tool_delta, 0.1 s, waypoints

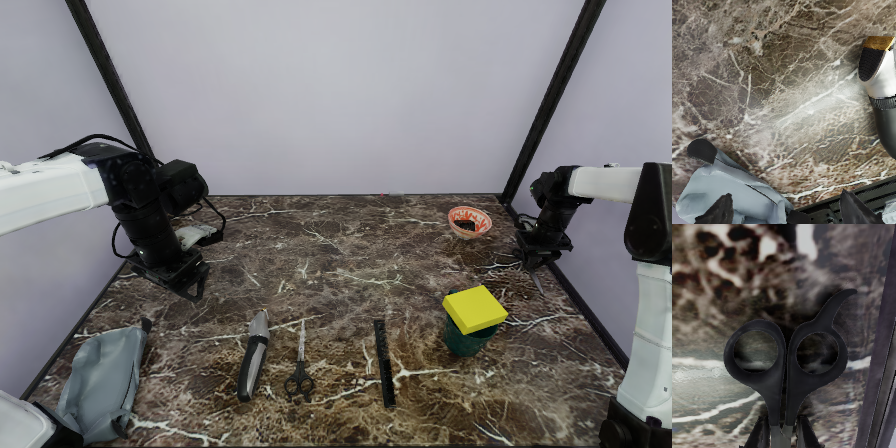R 491 567 504, 6 100 -2, 100 -6 -7, 15. L -280 430 328, -1 100 -1, 89 0 -45, 63. Camera 581, -1 65 76, 100 1 0

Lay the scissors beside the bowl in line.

R499502468499500500485 L500500500500501500501
